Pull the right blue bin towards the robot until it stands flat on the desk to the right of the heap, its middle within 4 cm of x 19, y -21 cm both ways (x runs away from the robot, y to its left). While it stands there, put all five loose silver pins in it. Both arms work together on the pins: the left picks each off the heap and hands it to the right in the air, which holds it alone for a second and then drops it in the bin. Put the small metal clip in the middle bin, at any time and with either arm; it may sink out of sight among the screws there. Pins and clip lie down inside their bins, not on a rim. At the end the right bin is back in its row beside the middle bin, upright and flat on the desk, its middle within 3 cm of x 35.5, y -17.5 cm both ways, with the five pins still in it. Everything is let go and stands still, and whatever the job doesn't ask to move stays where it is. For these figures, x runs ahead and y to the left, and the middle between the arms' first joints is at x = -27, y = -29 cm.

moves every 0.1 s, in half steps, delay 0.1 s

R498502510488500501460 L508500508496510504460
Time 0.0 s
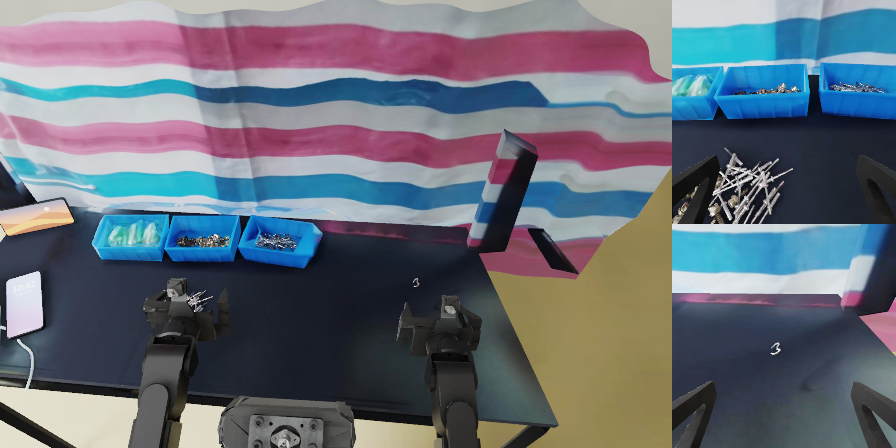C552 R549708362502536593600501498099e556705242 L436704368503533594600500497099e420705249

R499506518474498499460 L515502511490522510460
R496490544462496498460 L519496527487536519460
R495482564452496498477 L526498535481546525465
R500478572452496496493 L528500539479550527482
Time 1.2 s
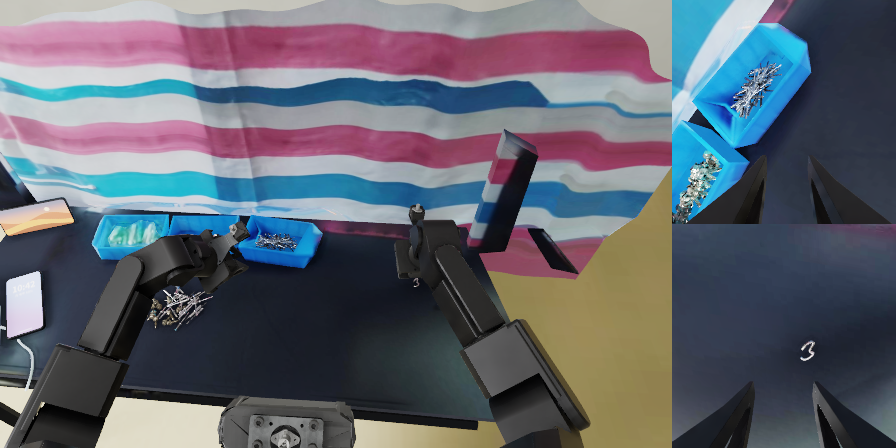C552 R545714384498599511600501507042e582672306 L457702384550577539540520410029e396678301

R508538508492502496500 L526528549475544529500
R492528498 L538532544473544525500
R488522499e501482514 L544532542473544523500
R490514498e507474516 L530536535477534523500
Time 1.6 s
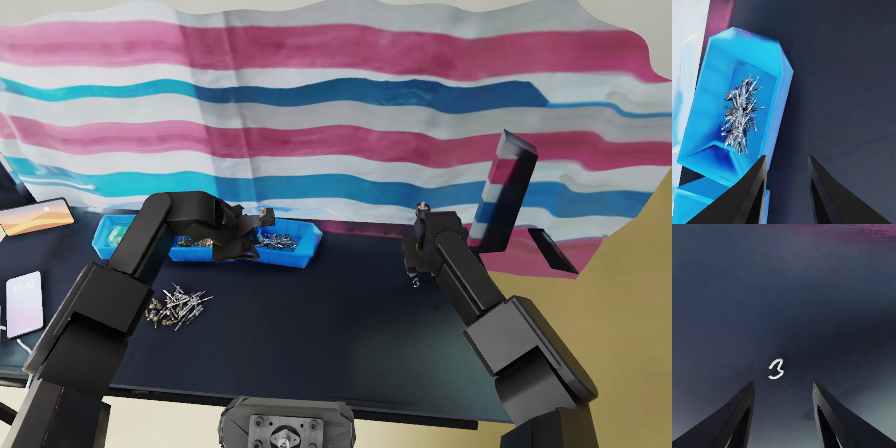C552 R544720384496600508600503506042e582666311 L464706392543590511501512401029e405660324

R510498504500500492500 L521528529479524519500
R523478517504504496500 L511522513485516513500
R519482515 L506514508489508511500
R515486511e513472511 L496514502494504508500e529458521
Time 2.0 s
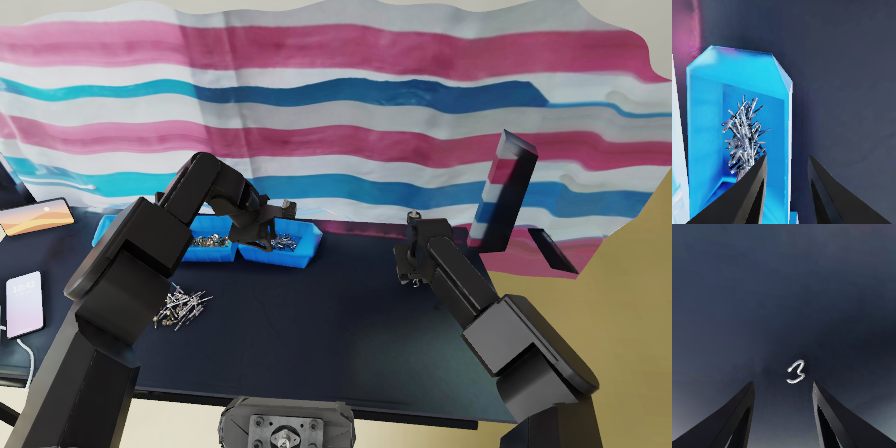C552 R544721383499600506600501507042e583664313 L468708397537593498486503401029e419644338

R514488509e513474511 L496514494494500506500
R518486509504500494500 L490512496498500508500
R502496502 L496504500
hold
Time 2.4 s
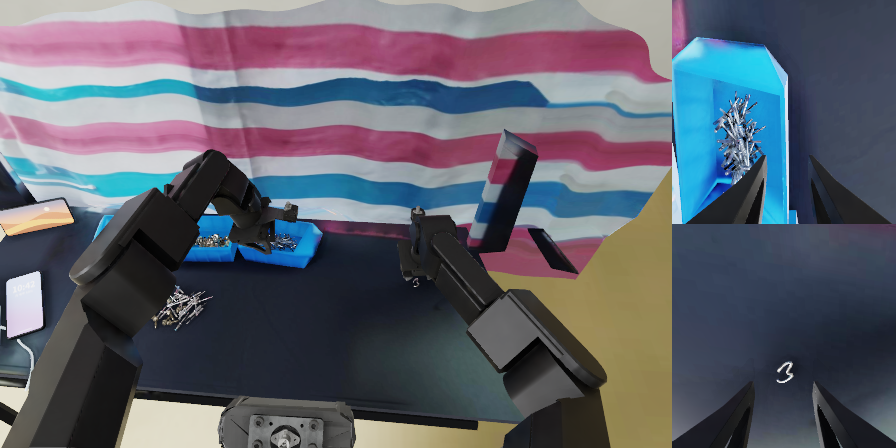C552 R546720385500600507600499507042e584662314 L467710396534594495485500401029e422640339

hold
hold
hold
L504500500
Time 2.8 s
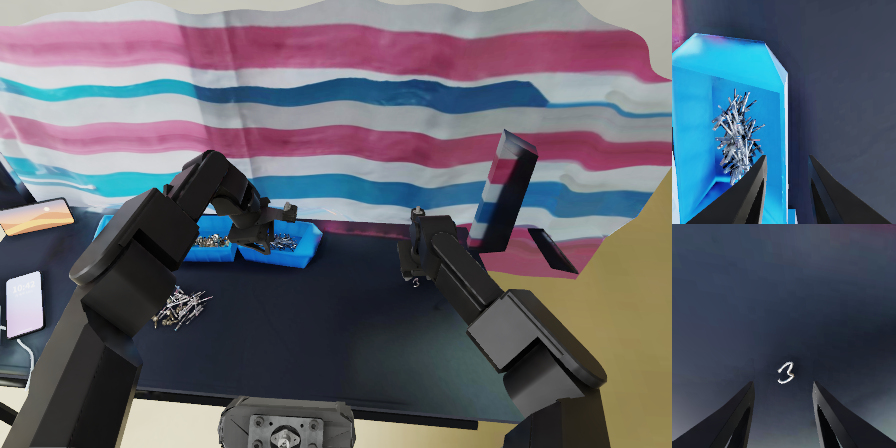C552 R546720384500600507600500506042e584662314 L467710396534594495486500401029e422640340

L504500500
R500496502
R500496502
hold
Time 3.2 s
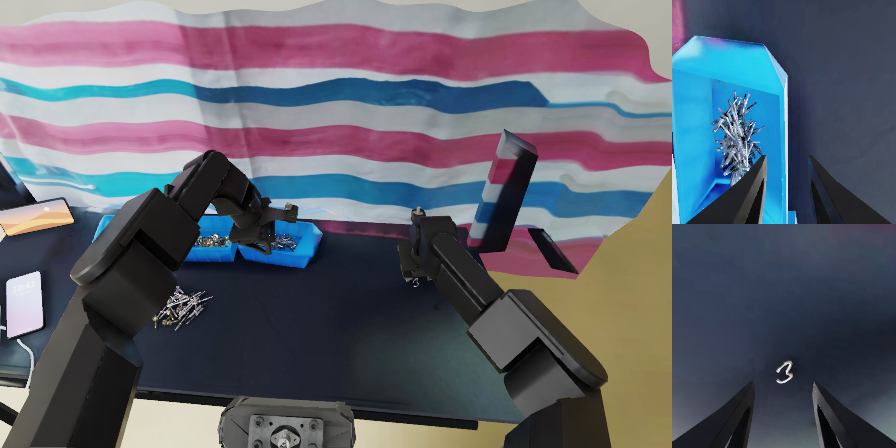C552 R546720384500600507600500506042e584662314 L467710396534594495486500401029e422640340

hold
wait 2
R500510498500492500500 L502510502
R500522496500484500500 L502520504
R504530494498488500500 L498528502
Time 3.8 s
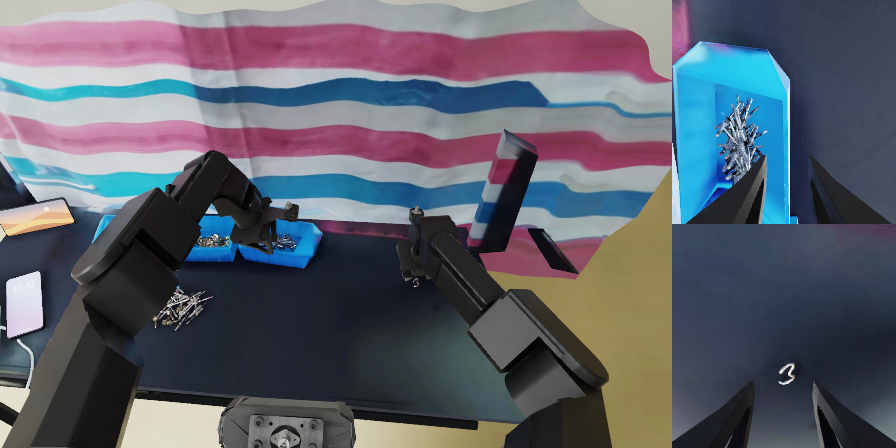C552 R545720385499600509599500513042e584661314 L468711397536593495486500401029e424640340

R508534492496494498500e504490506 L496530500
R511536489e502488506 L494526500
R516526497498500494500 L492522500
R512514503 L492514502
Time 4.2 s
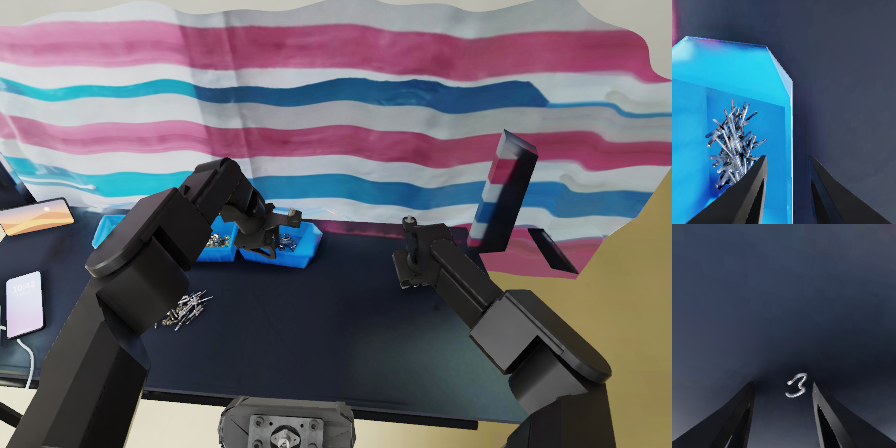C552 R544725384498600508599500517042e584660314 L469716397536593495486500401029e428638341

R510512500 L494510500
R508512498 L492506500
R508512498e500492506 L492504500e504492502
R508512498e500492506 L492504498e504492502
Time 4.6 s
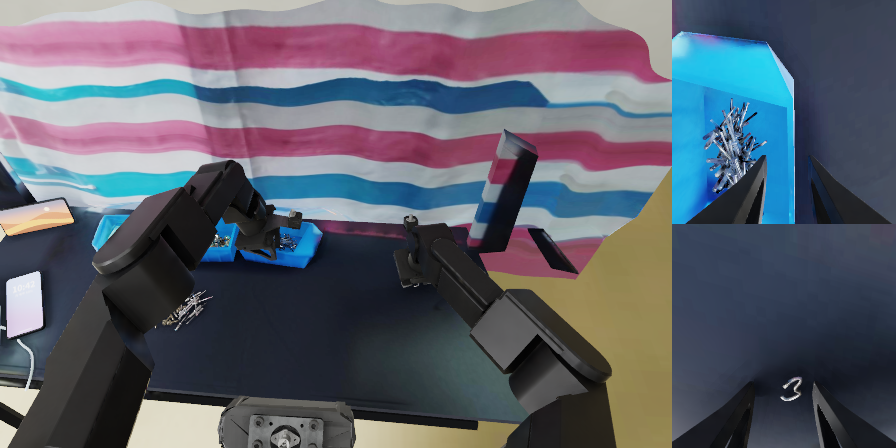C552 R545725384497600508599501517042e585660315 L469717397536593495486500401029e430637342

R508512498 L492502500
R506514496 L488502501
R504512496
R504514494
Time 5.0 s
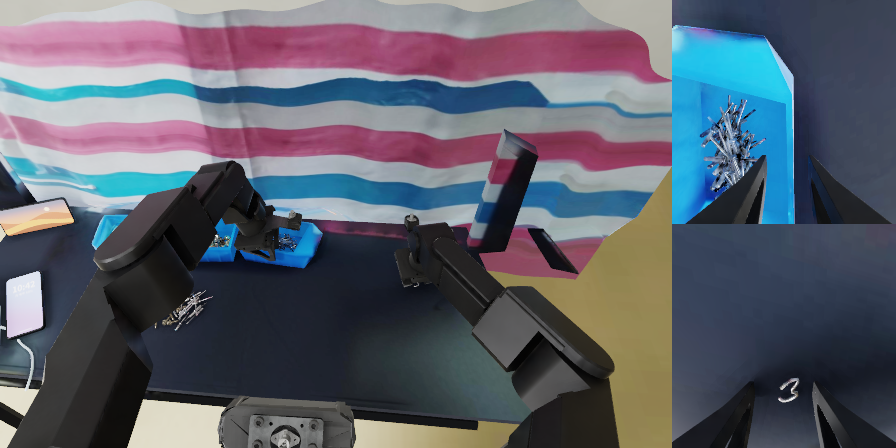C552 R545725384498600509599500517042e585659315 L469717397534594495486500401029e431637342

R502514494
R504512494
R504512496
R504512496
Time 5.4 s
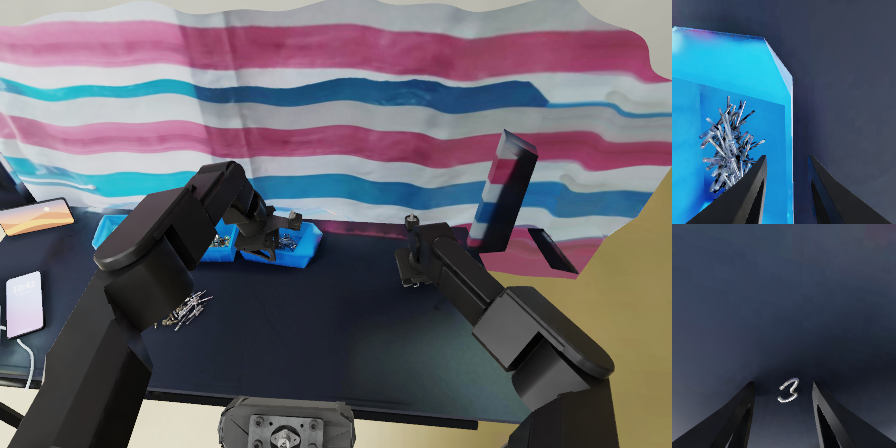C552 R545725384498600509599500517042e585659315 L469717397534594494486499401029e431637342

R504512494
R506506498 L498500500500502500471
R506502502 L498500502500502500471
R504502502498500500460 L496502502502500502485
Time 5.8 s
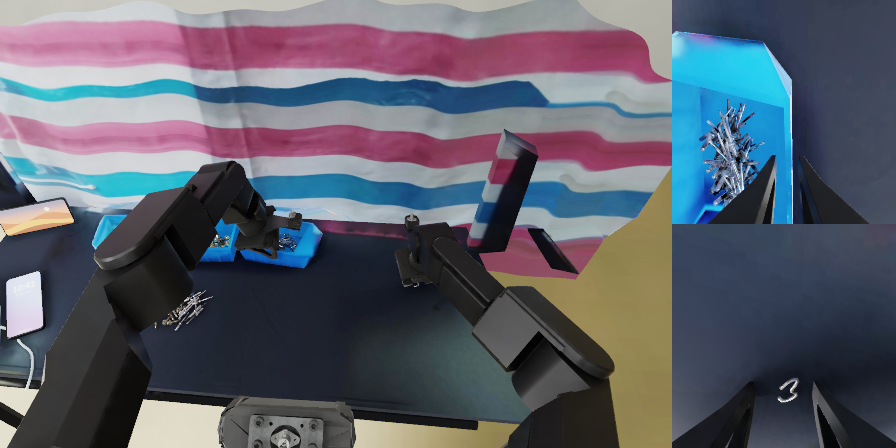C552 R545725384498600508599500517042e585658315 L469717397535594494485500401003e431636342

R504502502498502500460
R500502500498502500473 L506502498
R496502500500500500489 L504502496
R498502500500500500489
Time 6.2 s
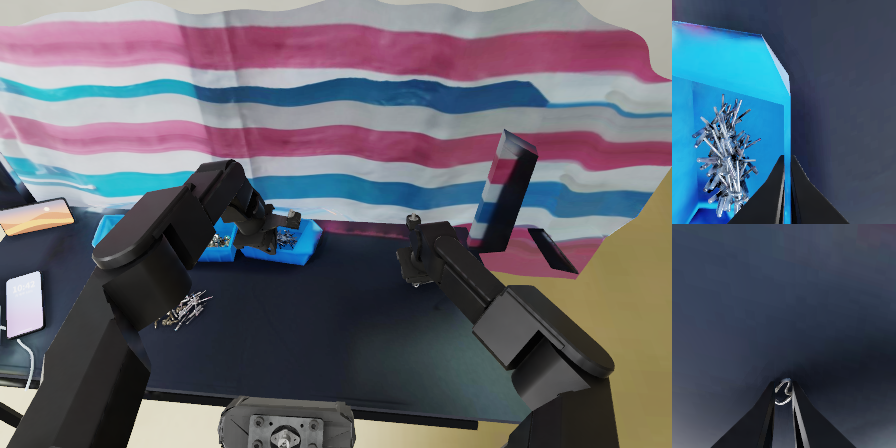C552 R546725385498600508599500517012e585658315 L468717398533594495485500401003e430636342

R498502498498500500489 L504500498e506496502
L506492492e482506497
L483492485500506510497
R502484500500492500490e510474508 L501480478
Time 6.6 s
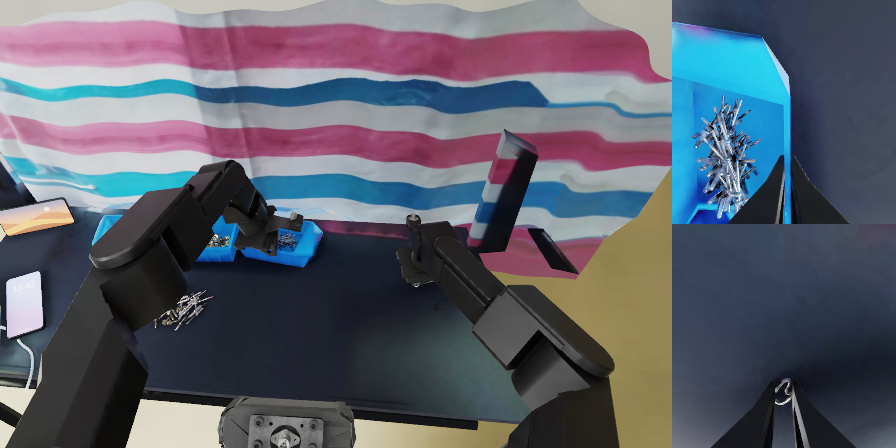C552 R546725385499600508599500517012e585657316 L468716396532594495485500401003e426638341

R502468500500484500490e518462509 L508486466
R497456488502466498490 L522490453500502492497
R487450479504454500490 L523492447502502494497
R470464459504442502490 L519492445502500494497
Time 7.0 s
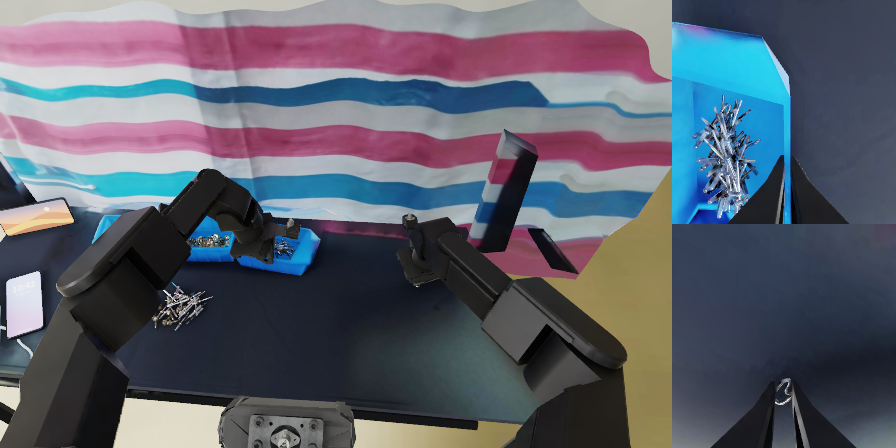C552 R546721382498600505594500535012e588653316 L468715388531595495486499401003e414647335

R457478446504436502490 L515492443500500494497
R457486436504436502490e528470493 L511492439498496496497
R457488434504436502490e524468497 L511494433498492496497
R461484434502434500490 L506494428498494496497
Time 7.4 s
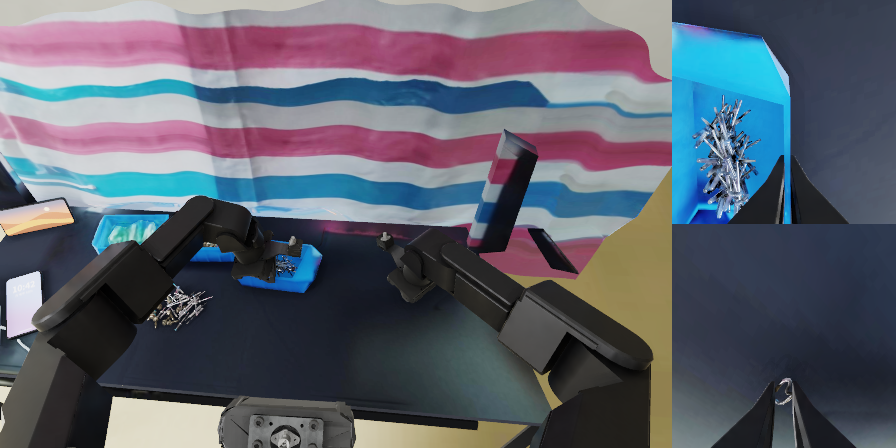C552 R538721369495600503569501573012e593649314 L469715377532595496492498400003e404656327

R457484438502434502490 L508494422496494496497
R457484438502436502490 L509496431496494496497
R461486438504436502490 L511496439496498494497
R470492451504450502490 L508500458
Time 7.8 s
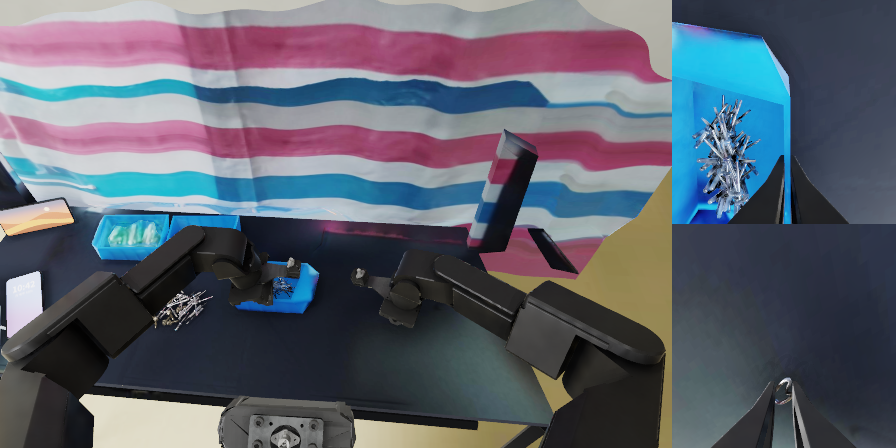C552 R530721357493600501529501596012e594646315 L469717364533594496498496400003e397661320

R478502463502464502490 L506502468
R487508481502480502490 L503506478
R490512490500492502490 L501508478
R490512494 L499510482
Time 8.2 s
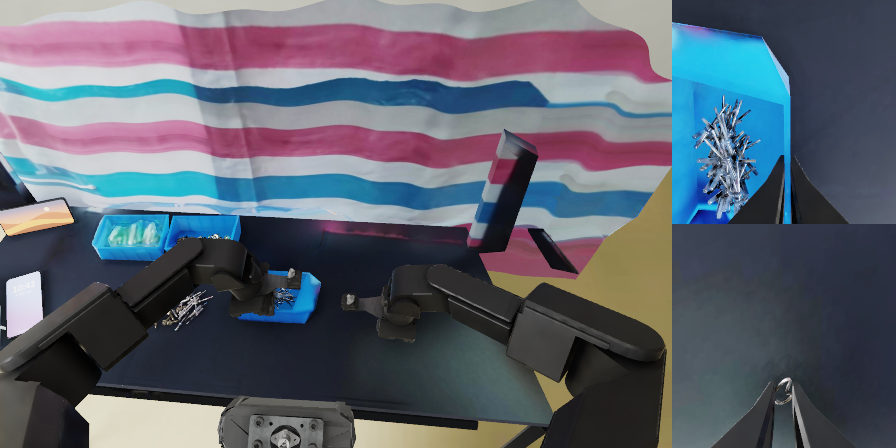C552 R529723353493600501515500599012e594646315 L470717361534594496497497400003e395663317

R494516492 L497512482
R490514490 L497512484e494494500
R485510489 L497512484e494492500
R483506489 L497508486496500502517
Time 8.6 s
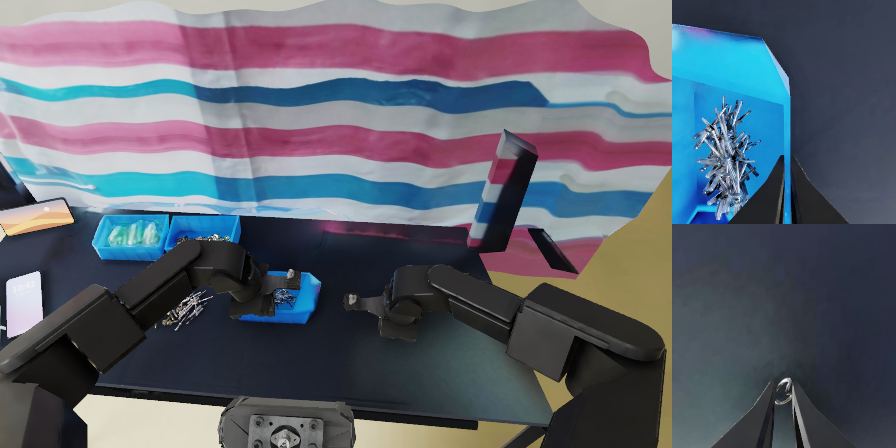C552 R530724354493600502515499599012e594646315 L471717361536593497499497400004e394663317

R481504487 L497508486496500502517
R481504487 L497508486494502502514
R483504487 L497508486
R485504489 L500504492
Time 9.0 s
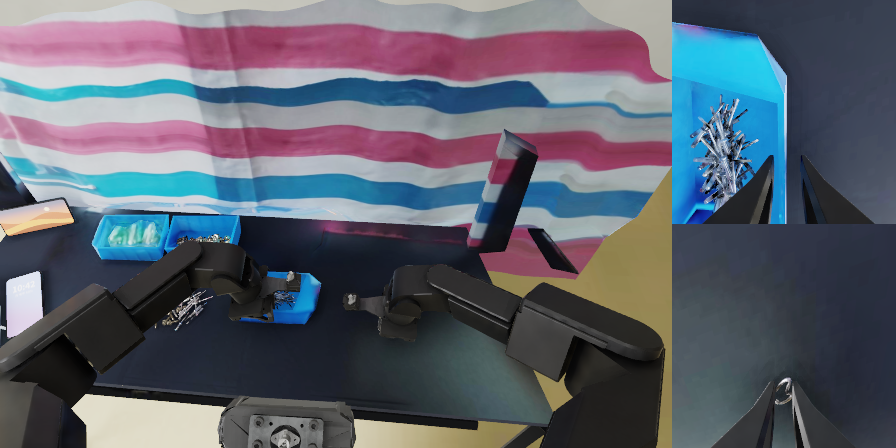C552 R529724354493600502514499599012e594646315 L471718360535593495498496400019e394663317

R491504488 L496502498
R494506490
R496506490498500500517
R496504492500500500517
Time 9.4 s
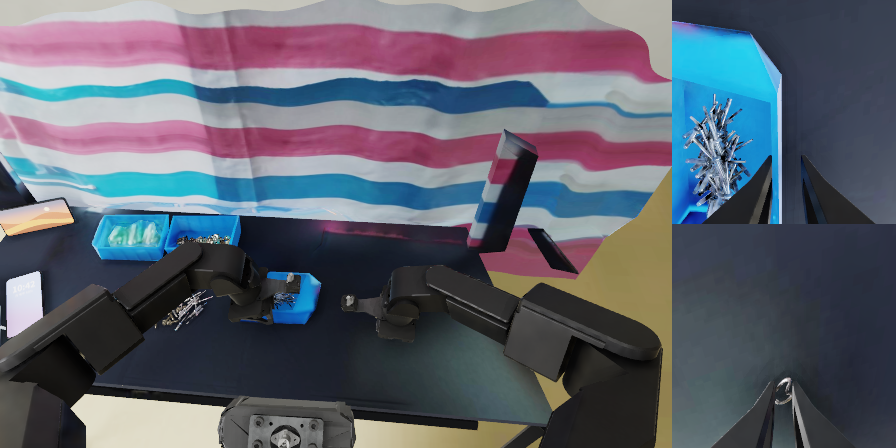C552 R528725353493600501514500599014e593647315 L470718359535594495498495400019e394663317

R496500496500500502514
hold
hold
hold
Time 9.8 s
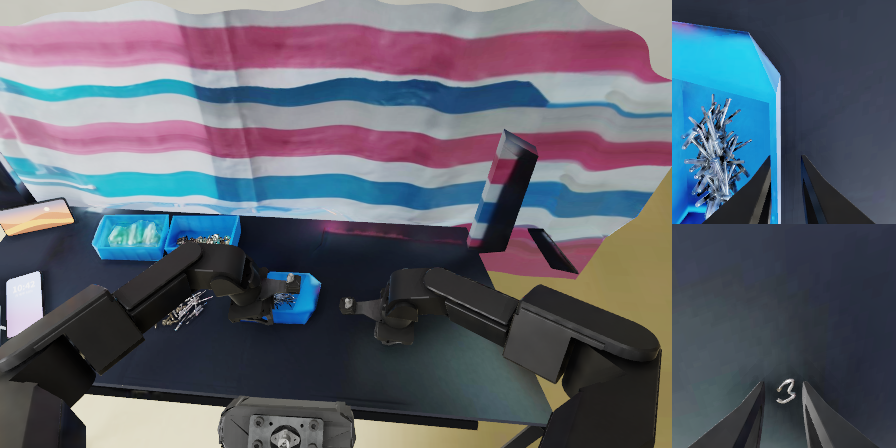C552 R528725352493600501513500599027e593647315 L470718359535594495498495400019e394663317

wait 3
R502482500
R502466500
R510448502502500504500 L500484500500500500509
R526436509506502506500 L500466500500500500509
R572432506511508515500 L502444502504500500505
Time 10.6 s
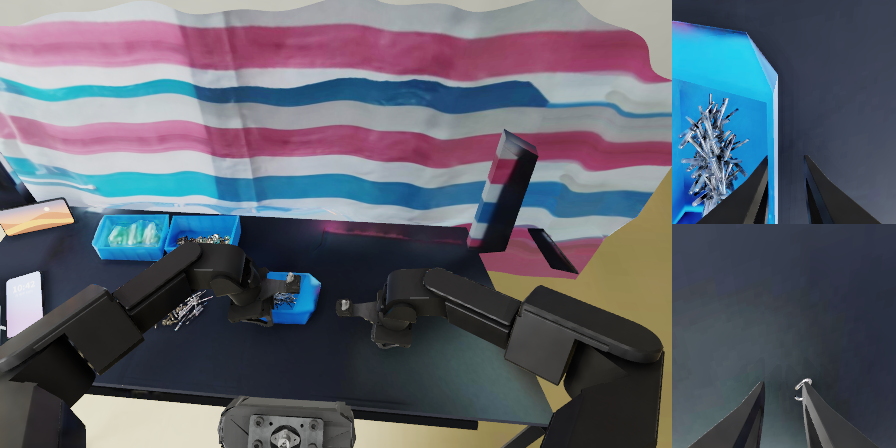C552 R527720348490599498513503599027e598645311 L470717358534594493499493400027e393661317

R598426503513512529500e602438419 L508426506
R626426498514518531500 L540440500506506502500e510460534
R630430494514518531500 L568460497506508508500e536466546
R616434488514516531500 L601476485507514512500
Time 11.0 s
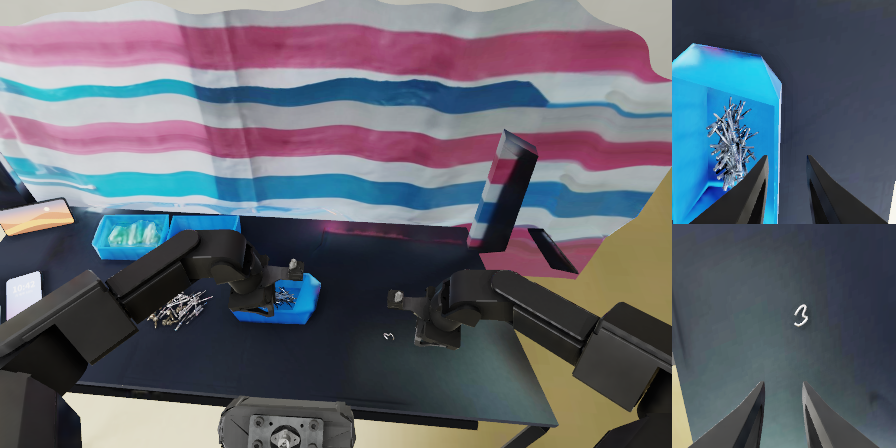C552 R546708346464593507520500598027e614636295 L473707360530595495501495400027e396657322

R615444482511516529500 L639482477506516508500
R599464475505512524500 L649490473504516510515e617486562
R591474484503514516500 L637492479507512512515e619468560
R566482497504512510500 L622504490507512514508
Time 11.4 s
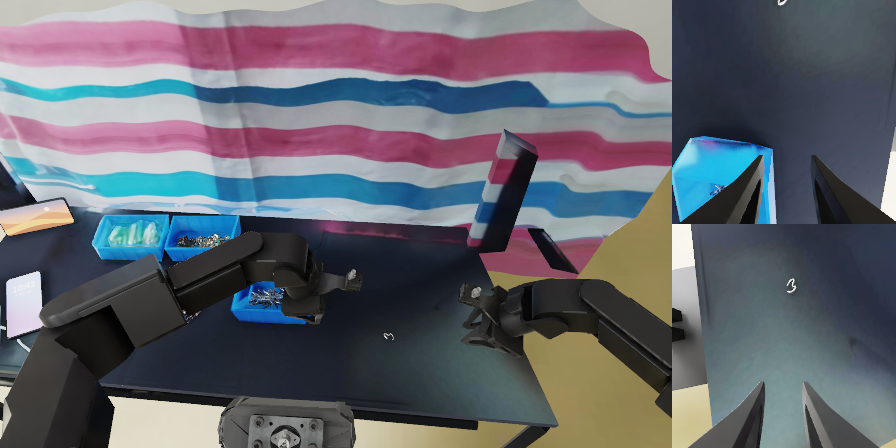C552 R561698342446583515527501596027e625627279 L499705355522598496493498400041e415655331

R552490499502508504500 L622518488505510514500
R532496498 L620528488505506514500
R522500505 L615528486503508514500e637466521
R520500503 L580532494502504510500e603460517
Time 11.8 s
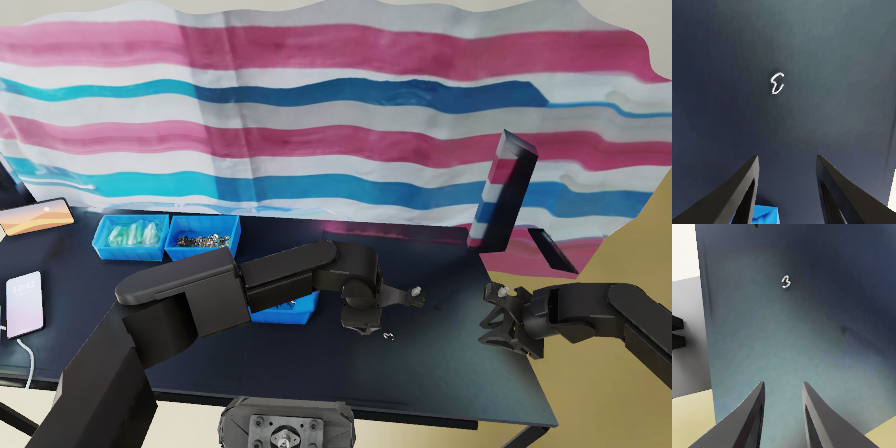C552 R565697342443581516528501596027e626625275 L522710351513599496487498401041e437652337

R520500501 L543532512506502510500
R520500501 L511536511502498506500
R520500501 L502536506
R516500501 L508524494e516492501
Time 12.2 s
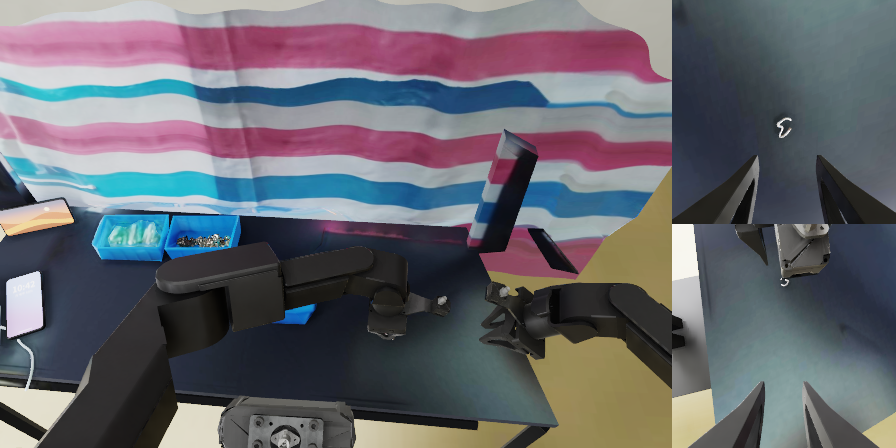C552 R567697342444581517529500596027e626625275 L527716354509600499488500401041e448648338

R508500502 L512516491e518486503
L508504498
L510492506
L510494502
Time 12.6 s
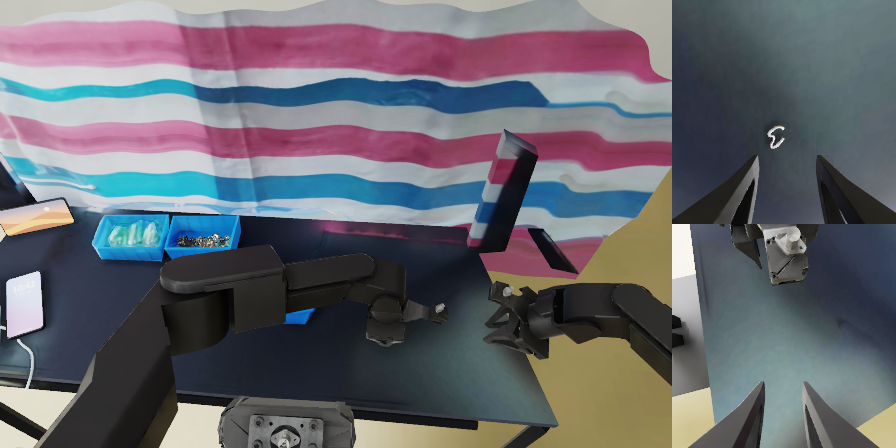C552 R568697342445581517530500595027e626625275 L527719352509600497487499401041e450648338

L510494502
L510494502
L508496502
L504498502
hold
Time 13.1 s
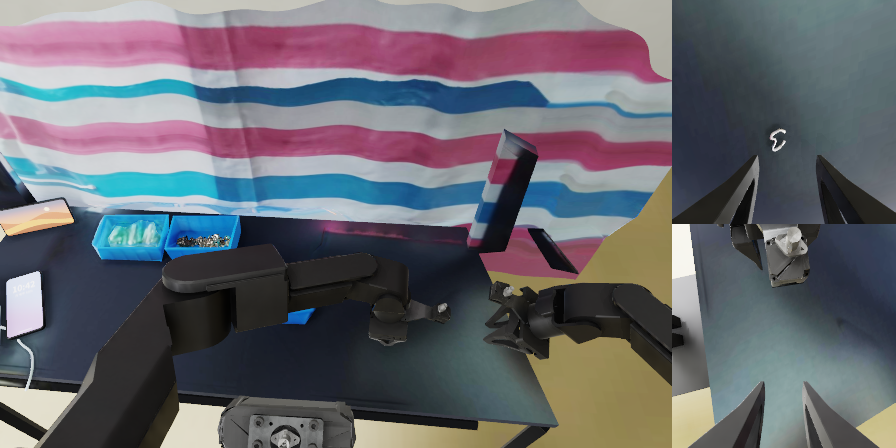C552 R568697342445581517530500595027e626625275 L528718352509600498486499401041e450647338

hold
L502510504502492500500
L502520508500484500500
L500528504498484500500
L500534498496486500500
